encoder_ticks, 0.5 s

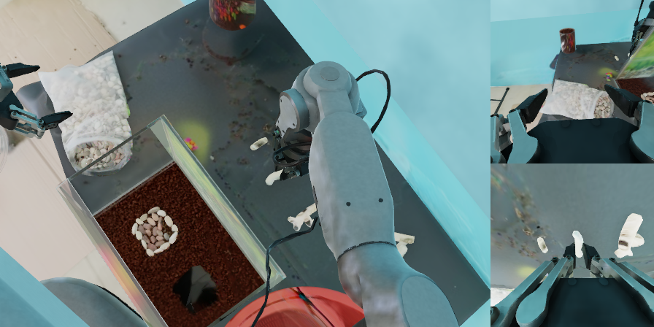R joints -11 74 -48 61 149 -20 73, 454 -31 18, -17 8 -98, -43 -90 0, 17. L joints 121 -50 -42 -113 -33 -1 7, 299 335 137, 79 -20 -58, -25 -97 0, 100. Camera 145 -198 1096, 25 20 -95, 63 -78 0
1920,2885,1508,2743,3746,1822,2882,17,3419,1476,1566,764,1676,2037,2133,100

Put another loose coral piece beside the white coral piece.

1921,2890,1504,2732,3744,1820,2879,32,3419,1476,1566,764,1676,2037,2133,100
